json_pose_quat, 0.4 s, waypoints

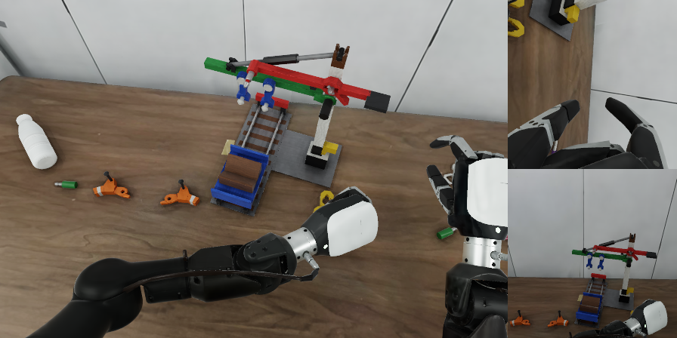R 527 -302 186, 75 26 -61, 62 6 79, 28, tips -9 131 178, -6 180 173, -12 129 110, -34 125 105, -51 127 109. L 486 -173 55, 71 10 -70, 8 -100 -6, 13, tips 51 140 168, 46 174 162, 41 132 105, 62 128 97, 78 128 96. Camera 170 -50 759, 46 6 -88, 12 -99 -1
{"right": {"position": [0.527, -0.302, 0.186], "rotation": [0.231, 0.572, 0.691, 0.377], "gripper": 0.028, "thumb": [-0.009, 0.131, 0.178], "index": [-0.006, 0.180, 0.173], "middle": [-0.012, 0.129, 0.110], "ring": [-0.034, 0.125, 0.105], "little": [-0.051, 0.127, 0.109]}, "left": {"position": [0.486, -0.173, 0.055], "rotation": [0.042, -0.922, -0.025, -0.385], "gripper": 0.013, "thumb": [0.051, 0.140, 0.168], "index": [0.046, 0.174, 0.162], "middle": [0.041, 0.132, 0.105], "ring": [0.062, 0.128, 0.097], "little": [0.078, 0.128, 0.096]}}

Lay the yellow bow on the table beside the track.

{"right": {"rotation": [0.231, 0.573, 0.690, 0.377], "gripper": 0.032, "index": [-0.006, 0.179, 0.172]}, "left": {"position": [0.485, -0.176, 0.050], "rotation": [0.040, -0.921, -0.024, -0.388], "gripper": 0.000, "thumb": [0.051, 0.139, 0.168]}}
